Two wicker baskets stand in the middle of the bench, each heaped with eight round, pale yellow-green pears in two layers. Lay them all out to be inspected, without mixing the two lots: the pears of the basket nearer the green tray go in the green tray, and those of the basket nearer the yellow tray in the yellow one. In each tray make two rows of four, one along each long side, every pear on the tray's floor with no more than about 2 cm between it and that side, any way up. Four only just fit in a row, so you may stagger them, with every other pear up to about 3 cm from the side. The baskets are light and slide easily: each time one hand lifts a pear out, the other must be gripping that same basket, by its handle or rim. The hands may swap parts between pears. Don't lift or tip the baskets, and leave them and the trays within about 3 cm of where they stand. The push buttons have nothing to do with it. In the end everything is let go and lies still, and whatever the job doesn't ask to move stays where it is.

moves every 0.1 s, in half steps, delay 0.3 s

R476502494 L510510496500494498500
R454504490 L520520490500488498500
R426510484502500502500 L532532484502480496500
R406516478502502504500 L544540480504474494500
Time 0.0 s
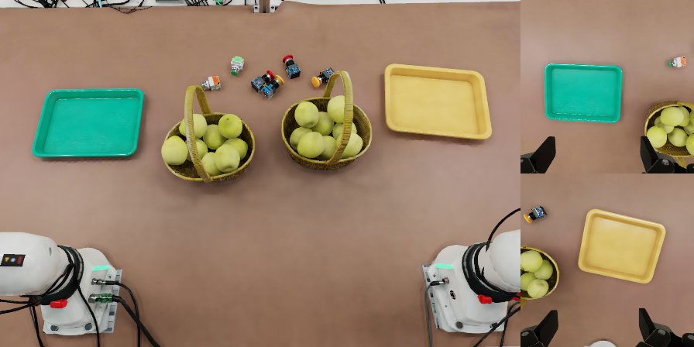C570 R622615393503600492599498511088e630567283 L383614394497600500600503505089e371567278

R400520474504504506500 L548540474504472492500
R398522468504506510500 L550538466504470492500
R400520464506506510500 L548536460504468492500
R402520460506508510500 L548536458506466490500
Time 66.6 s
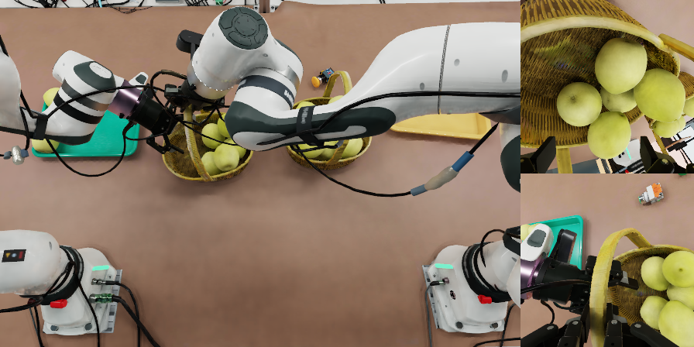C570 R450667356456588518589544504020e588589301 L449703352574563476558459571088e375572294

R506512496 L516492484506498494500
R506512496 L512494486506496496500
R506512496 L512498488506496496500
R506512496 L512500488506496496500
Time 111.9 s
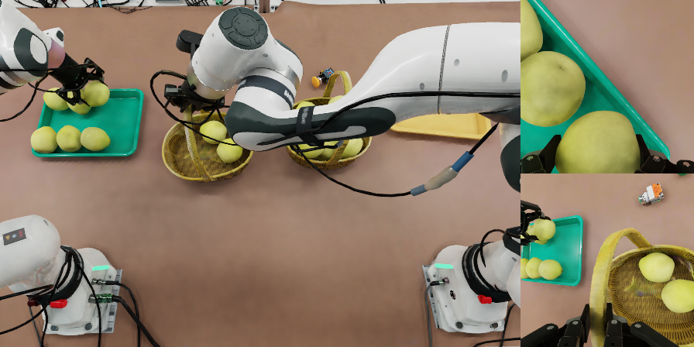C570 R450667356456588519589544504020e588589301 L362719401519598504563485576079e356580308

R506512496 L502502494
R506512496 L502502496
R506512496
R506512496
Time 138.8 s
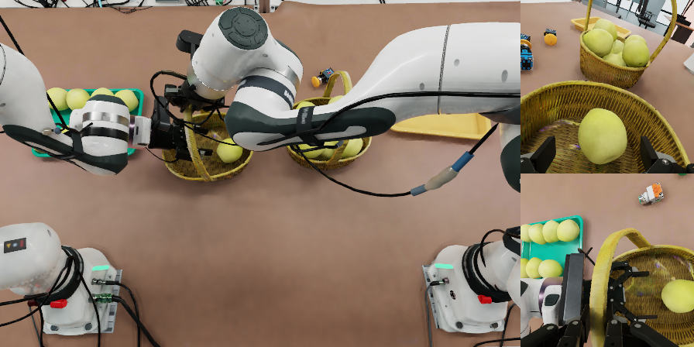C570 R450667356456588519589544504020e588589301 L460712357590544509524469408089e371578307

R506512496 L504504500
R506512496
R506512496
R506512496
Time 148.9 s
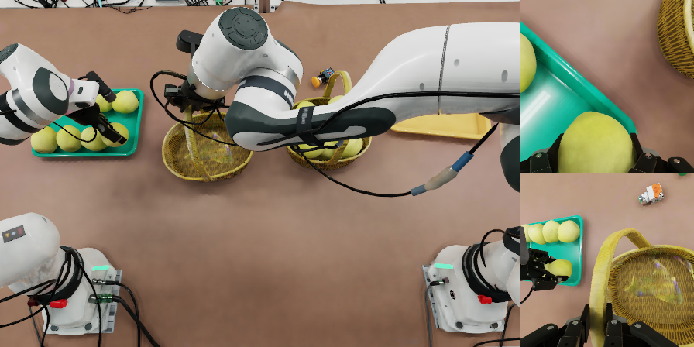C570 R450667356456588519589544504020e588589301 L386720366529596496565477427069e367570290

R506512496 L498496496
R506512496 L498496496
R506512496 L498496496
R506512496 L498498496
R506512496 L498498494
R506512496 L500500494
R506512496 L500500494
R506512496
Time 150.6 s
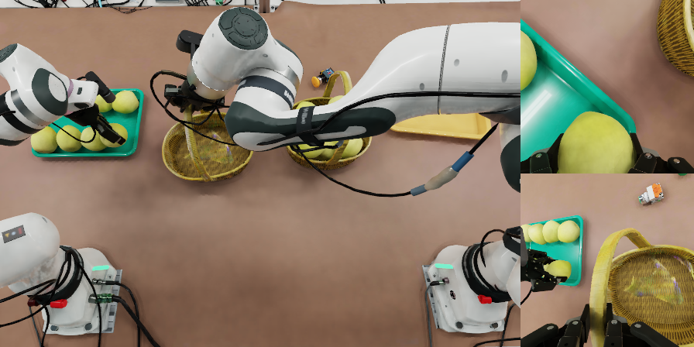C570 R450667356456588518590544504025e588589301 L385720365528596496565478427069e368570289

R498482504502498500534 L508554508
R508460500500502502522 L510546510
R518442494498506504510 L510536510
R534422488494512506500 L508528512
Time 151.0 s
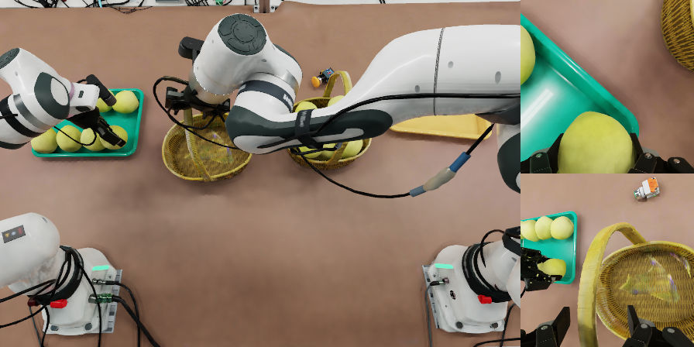C570 R451671355457589517590543504072e588589301 L384723365527596497565479427069e367570291

R550410480488518506500 L506524514
R552426478488516504500 L506522514
R566434474486520506500 L506522514
R576442472484522508500 L508520512
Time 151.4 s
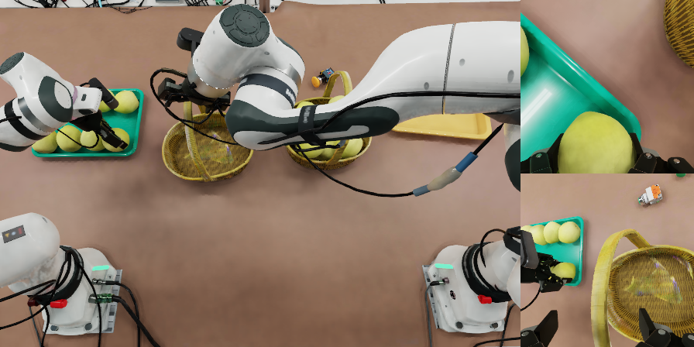C570 R451665356456588519589545504088e589588301 L385725364527596496565478427069e366571294

R576452474484522508500 L506518512
R592464482484524508500 L502512508498500498520
R602476488484526510500 L500506506500500498520
R606486492484526510500 L500500504500500500520
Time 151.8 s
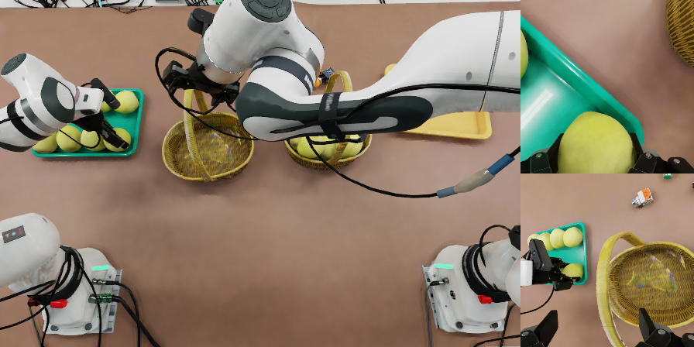C570 R457653354454587518588548494088e596581295 L385727365528596496565479427069e365572295

R612492496484528512500 L500496502500500500515
R614496496486526512500 L500496498
R616498498486524512500 L500496496
R594498496492518510500 L500496494
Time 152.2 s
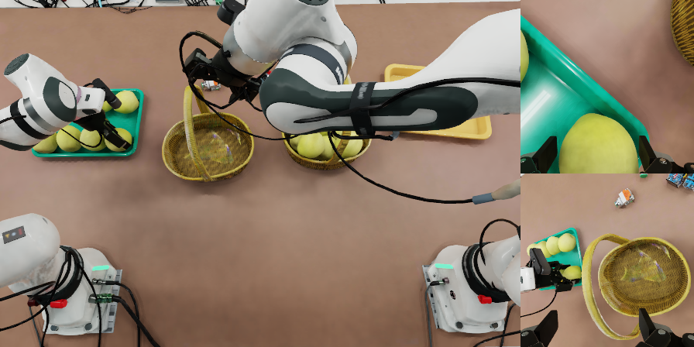C570 R469648355452586516584550480088e605574289 L385728367529596496565478427087e363573298

R594498498492520508500 L500496494
R596496498492520510500 L500496494
R604496502490522512500 L498496494
R590496504492518510500 L498496494
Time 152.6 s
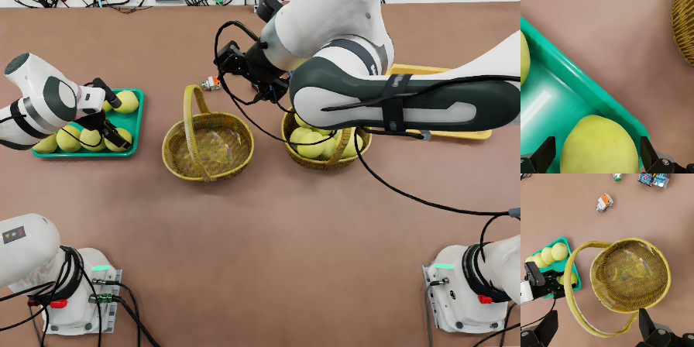C570 R482648356450585515579552468088e612570281 L386728367529596496565478427089e363573298

R596496508492520508500 L494482496
R598496506492522510500 L492468496
R606496506490522510500 L486454498
R590496504492518508500 L486452500
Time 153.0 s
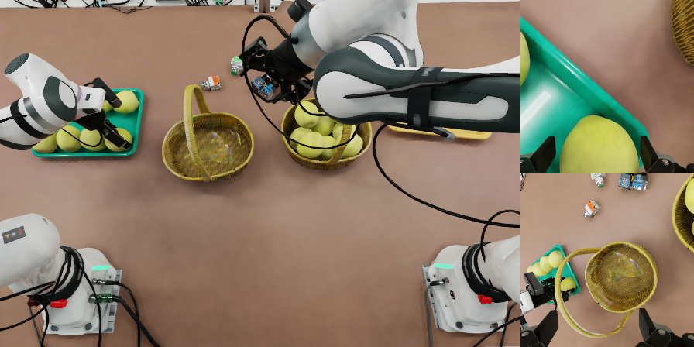C570 R493648357448584514574553459088e617567275 L386728367529596496565478427089e363573298

R594496502492518508500 L492442502502498502500
R596496500488518510500 L500436500502494502500
R604496502486520512500 L506430500502492500500
R588496500490516508500 L508440498502492500500
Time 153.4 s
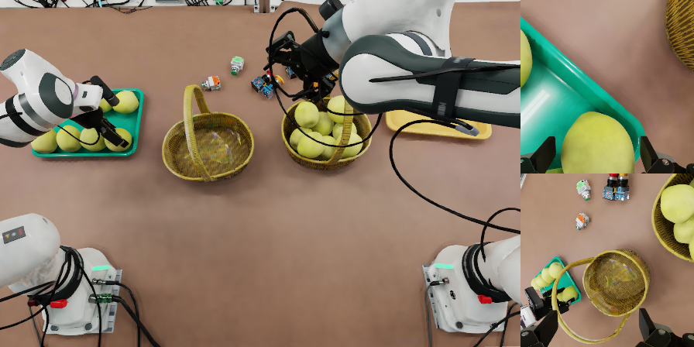C570 R506648360446583515567553448088e622566268 L385725366529596495564477427089e365572295

R590496502490518508500 L522434498502490498500
R592496500490518510500 L534428496502488498500
R600498502488520512500 L546422494502486498500
R584498500490516510500 L538434494504488500500
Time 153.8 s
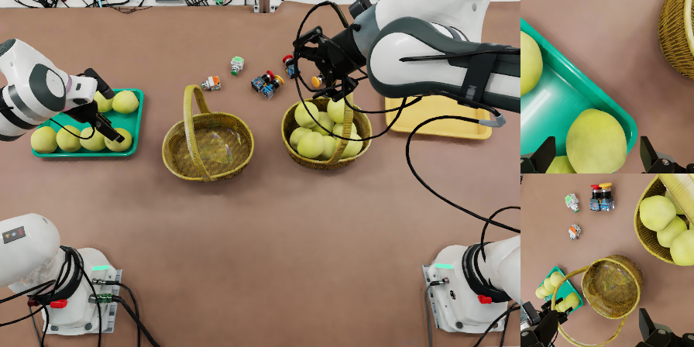C570 R518649362445582515560552439088e626565262 L385718367528596495565477428089e368569288

R586500500490516510500 L542428494504488500500
R586500502490516510500 L544422492502486498500
R596502506488518512500 L550416490502484498500
R578500504490514510500 L540428492502486498500
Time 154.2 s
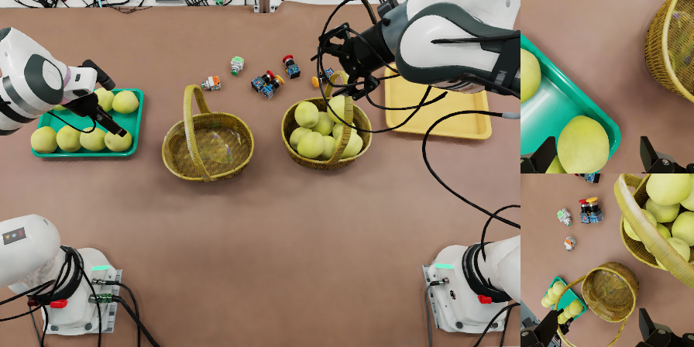C570 R530649364443581515553550431088e629565258 L390709367529596497568477431089e373567280

R580506506490514510500 L544424496504486498500
R578512506490516512500 L550422496504486498500
R586518510488518512500 L558416498504484496500
R570514506492514510500 L548430498502486496500
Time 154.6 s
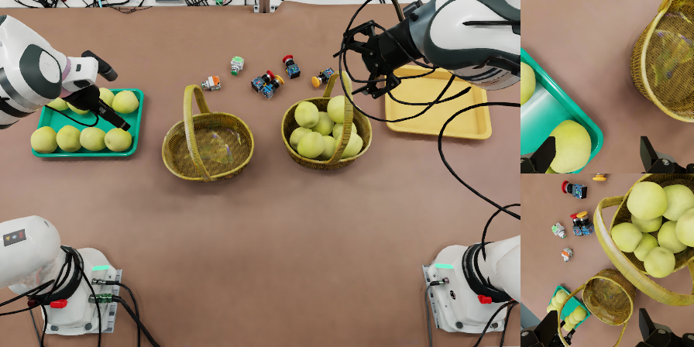C570 R542651367442580514546547425088e632566255 L396699366530596498572476435089e378566271

R566522508490514512500 L550428498502486496500
R562532510488516514500 L552426498502484496500
R568544512486520514500 L560418500502482494500
R554538512490516512500 L550432500504486496500
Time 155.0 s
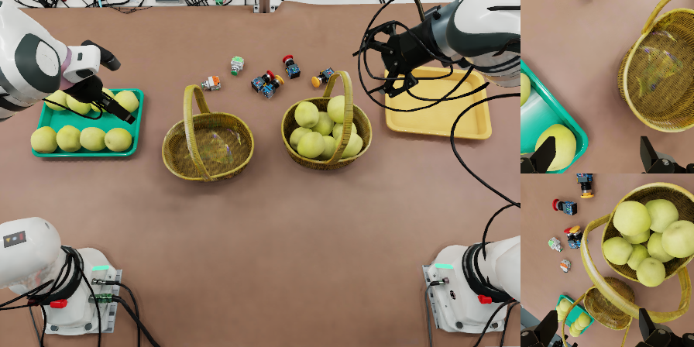C570 R553654370441579514539543419088e633566255 L403690366530595500575476439089e382567263

R548550516488516510500 L554430500504486496500
R542560520486518512500 L556430498502486496500
R544574524484520512500 L566424498502484494500
R536564522488516510500 L554436500502486494500
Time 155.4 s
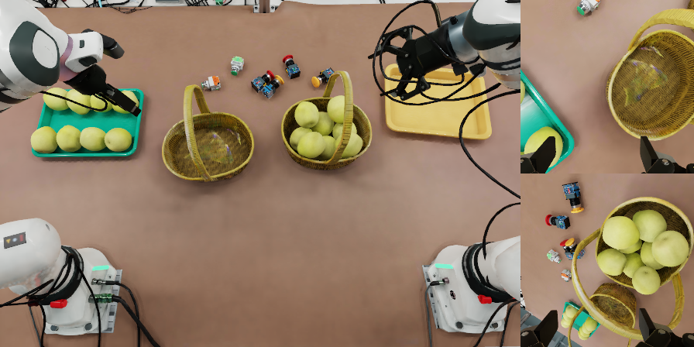C570 R563660372438578514530540413088e634566256 L410680366531595502579475444089e384567256

R532568524488516510500 L558434500502486494500e508508462
R528570526488518510500 L562434498502484494500e508508464
R530578528486520510500 L572428498502482494500
R526564524490516508500 L556440500502486494500
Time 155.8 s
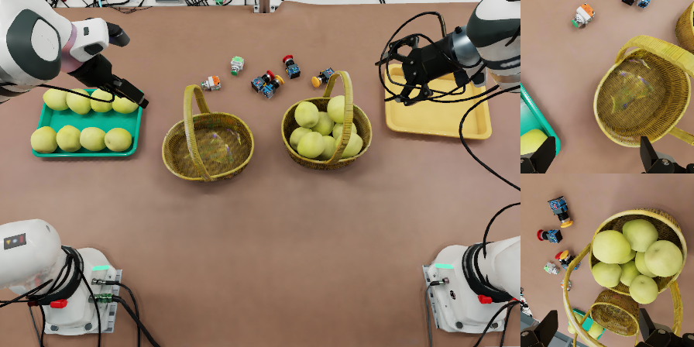C570 R569669374436576513522534409088e633565261 L417671366532595504582474449089e386569250

R520560524492514506500 L560440500502486494500
R512554524492514506500 L566440500500484492500
R508552528492516506500 L578436498500482492500
R506540526496514506500 L564448498500486494500
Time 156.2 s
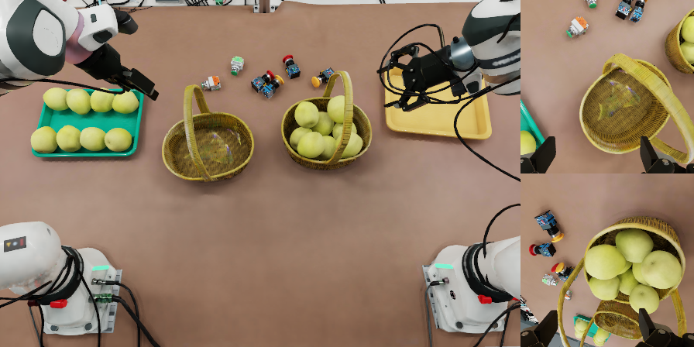C570 R572677375434575512515528405088e632565268 L425664365532594506585474454089e386569247

R490546530494516506500 L570454498502486494468
R476552530490518508500 L576458498500486494468
R464560532488520508500 L588456500500484492468
R468554528490516506500 L572464502500488492483
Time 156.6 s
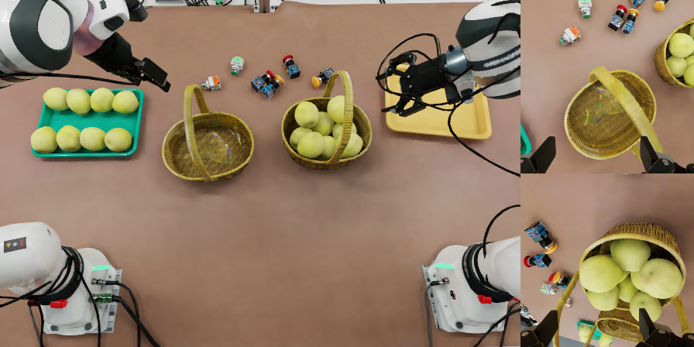C570 R573685376433573511509523403088e630566275 L435656365534594508587472460088e388570245

R466550526492514504500 L576468504502488492500
R468542524494514504500 L582474506502486492500
R466538524494514504500 L594474508500484492500
R474530520496512502500 L578480510500488492500
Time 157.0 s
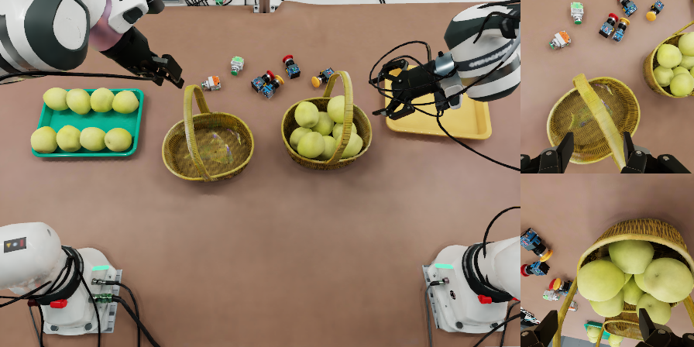C570 R570691378431572511502517402088e628567281 L444651364534594510589471465056e389571244

R484522518498508500500 L584482514500488492500
R492514518500508500500 L588486520500488490500
R496506516502508500500 L600488522498488490500e502488554
R496504514502508500500 L582492522498490490500e500488554
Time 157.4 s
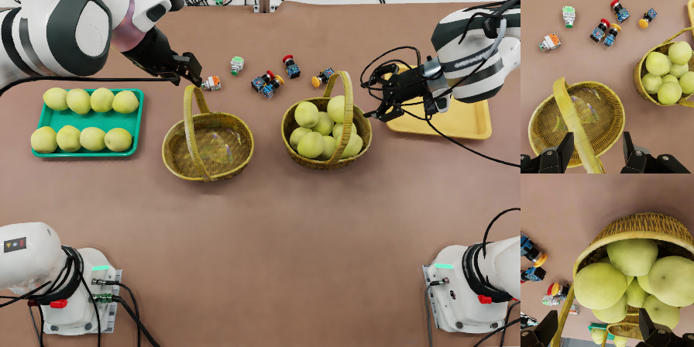C570 R566696379430571510498513401088e626569287 L456648362534593512591471470056e390571243

R496504514502508500500 L584494524496492490500
R496506510 L586496526496492490500
R498506506 L598496526496490492500
R500506504 L582496526496492492500
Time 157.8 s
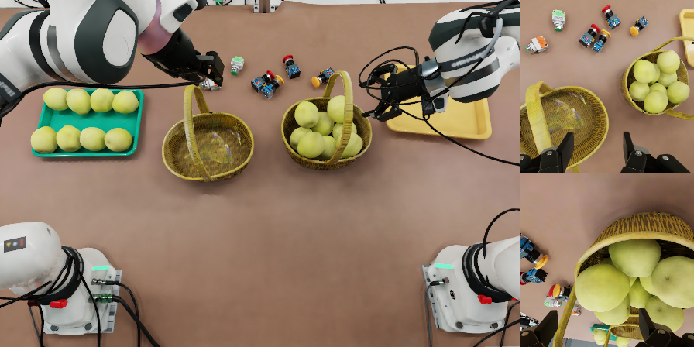C570 R565697380430571511496512401088e625569288 L468647361535592515592469475056e392571245

R500504502 L586494524496492492500
L588494526498492490500
L600494526498492490500
L582492522496494490500
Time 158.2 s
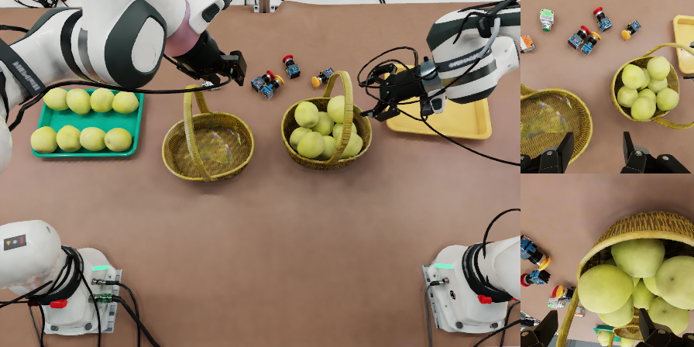C570 R565698381430571513494513401088e625569289 L479647361536592516592468479056e392570251

L588490520496494490500
L582492522494494490500
L574486522496494488500e474494600
L576476518494496484500
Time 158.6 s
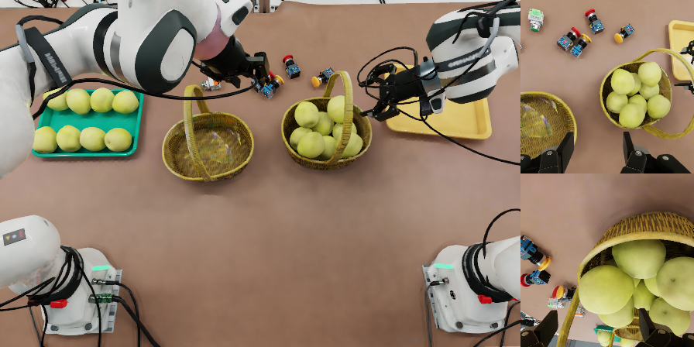C570 R565698381430571513494513401088e625569289 L490649362535592518593468483056e393569257

L562468518496496484500
L546468520498498486500
L560474520500494488500
L580482516500492490500
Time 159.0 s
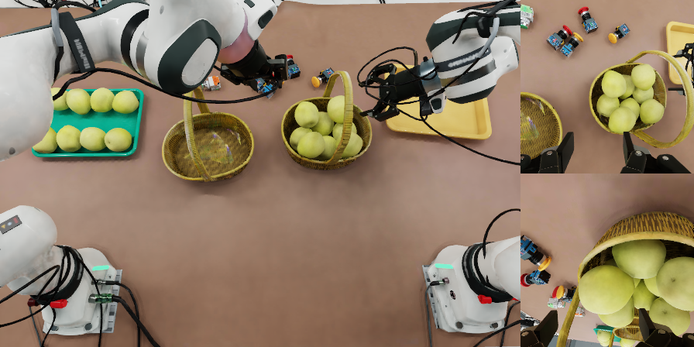C570 R565698381430571513494513401088e625569289 L500651362535592518593467486056e394569268

L600490518502490492500
L580498526506492498500
L584508532508492502500
L592510534508492500500
